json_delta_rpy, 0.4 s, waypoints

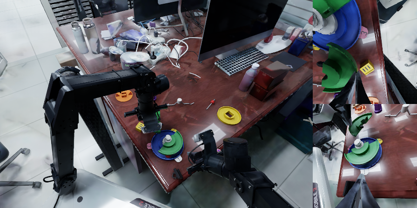R 240 -85 81, 32 73 -60, 75 -58 -31, 0. L 320 123 75, -3 -1 -100, -60 80 1, 3. Camera -43 -61 654, 61 24 -75, 36 -93 0

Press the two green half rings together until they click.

{"right": {"position": {"x": 15.0, "y": 9.9, "z": -28.6}, "rotation": {"roll": 5.2, "pitch": -24.6, "yaw": 13.5}}, "left": {"position": {"x": -17.1, "y": -20.9, "z": -9.5}, "rotation": {"roll": 0.3, "pitch": -1.7, "yaw": -36.2}, "grip": 0.00}}
